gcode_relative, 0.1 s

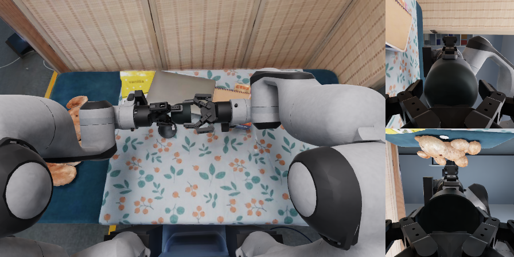R 458 23 235, -4 100 0, -100 -4 0, 75. L 455 36 237, 4 -100 0, 0 0 100, 85. Camera 144 -13 896, 36 1 -93, 0 -100 -2

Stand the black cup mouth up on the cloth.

T1 G91 G1 X-0.2 Y-3.7 Z-0.5 A0.0 B0.0 C0.0 S34.5
T2 G91 G1 X-0.3 Y9.3 Z-0.2
